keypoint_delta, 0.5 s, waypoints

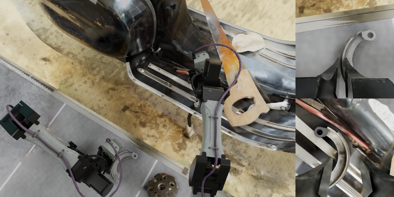R 237 946 472, 9 72 69, 94 -29 18, 50. L -131 1063 195, 55 59 59, 75 -4 -66, 8. Camera 1336, 0 92 39, 100 0 0

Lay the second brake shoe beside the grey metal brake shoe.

R500502499504500500495503499 L490511505492489517504485508
